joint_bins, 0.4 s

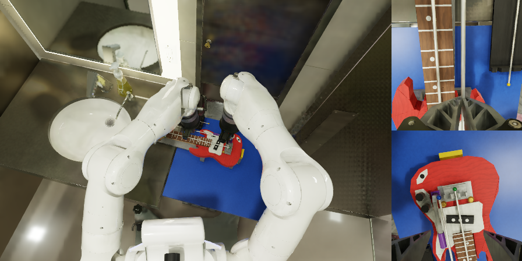R joints -120 79 105 -83 -92 -37 -66, 451 -186 213, 0 0 -100, -90 44 0, 46. L joints -39 -99 60 -59 99 -13 64, 511 -54 141, 9 -13 -99, 95 -28 12, 2. Camera 40 -39 1083, 44 -2 -90, -2 -100 1

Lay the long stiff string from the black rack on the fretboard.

128 128 128 128 128 128 128 137 131 128 128 125 127 128 125 0
